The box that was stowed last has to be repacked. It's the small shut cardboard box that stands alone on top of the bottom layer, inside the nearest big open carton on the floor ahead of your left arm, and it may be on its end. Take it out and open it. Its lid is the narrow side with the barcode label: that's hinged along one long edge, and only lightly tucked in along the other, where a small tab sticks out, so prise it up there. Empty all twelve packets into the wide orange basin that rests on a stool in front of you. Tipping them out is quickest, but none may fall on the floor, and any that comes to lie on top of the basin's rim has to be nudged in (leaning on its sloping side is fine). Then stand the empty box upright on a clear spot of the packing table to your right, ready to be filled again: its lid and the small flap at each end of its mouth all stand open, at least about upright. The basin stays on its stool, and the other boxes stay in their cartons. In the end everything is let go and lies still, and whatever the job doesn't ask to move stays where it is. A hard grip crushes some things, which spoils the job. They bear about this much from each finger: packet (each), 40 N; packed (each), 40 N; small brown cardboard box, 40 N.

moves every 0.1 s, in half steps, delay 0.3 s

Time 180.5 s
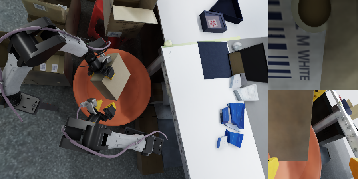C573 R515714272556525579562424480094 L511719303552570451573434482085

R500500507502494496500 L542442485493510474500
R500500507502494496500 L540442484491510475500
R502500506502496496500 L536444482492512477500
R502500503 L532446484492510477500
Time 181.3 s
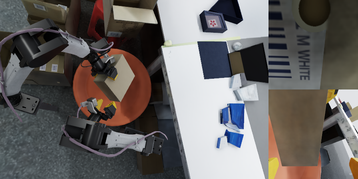C573 R515715273555524580561423481094 L516716301555564447567428483085

L509478503503502493500
L505484504
L502488503
L501496502
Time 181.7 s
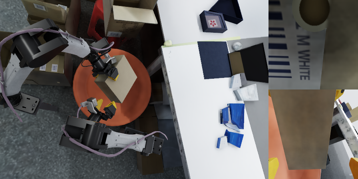C573 R515715273555523580561423481094 L517714301557562446564425483085

hold
L497504499
L497504499
L497504499
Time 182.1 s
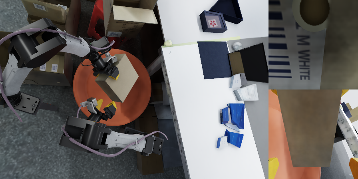C573 R515715273555523580561423481094 L518712302558561446563425482085

L497504499
L497504499
L497504499
L497504499
L497504499
L497504499
hold
R500502507
R500502512502498499500
R499502517
R496502519503494498500
R494500520503492498500
R492500522502492496500
R493498519501492494500
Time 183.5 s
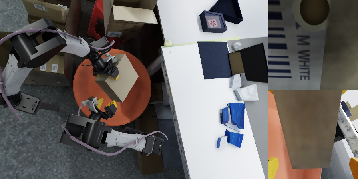C573 R515715275556523580561424479094 L517712302558562446563425482085

R495498518501494494500
R497498518500494496500
R499500520501494497500
R500498522500494496500
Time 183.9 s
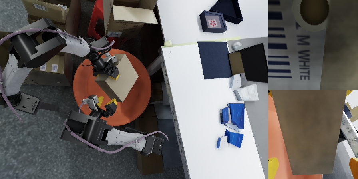C573 R516716277555522581562424479094 L517712302558562446563425482085

R497494521500494496500
R497492521500494496500
R495488522501494497500
R491486520501494497500
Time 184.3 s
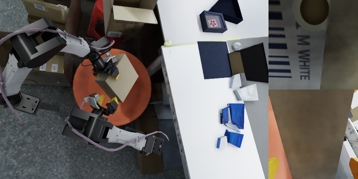C573 R517717280555522581562424479094 L517712302558562446563425482085

R490484521501494497500
R488484522503494501500
R489482524503494501500
R490480525503494501500
